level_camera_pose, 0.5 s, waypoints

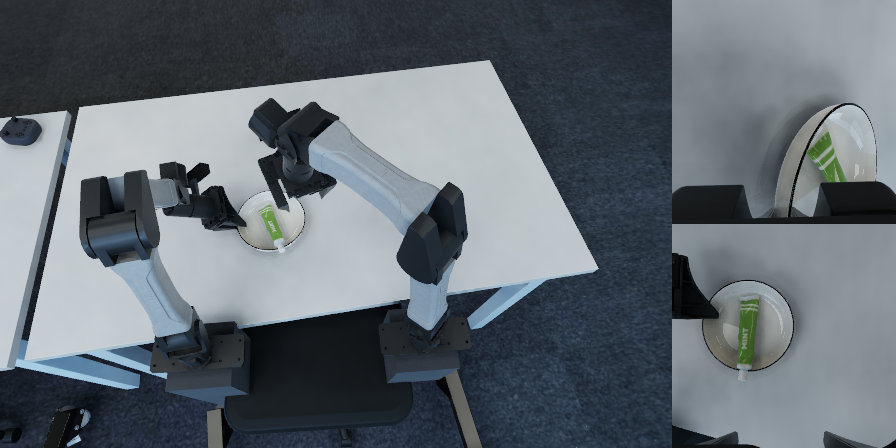R -67 681 425, -14 94 30, 90 -1 43, 73. L -255 892 482, 62 72 33, 74 -67 6, 12. Camera 916, 0 88 48, 100 0 0
R483670356486594530590499543073 L436723371562572533574433506012

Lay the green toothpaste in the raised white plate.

R483671356487595530590499544074 L436723370561572533574433507026
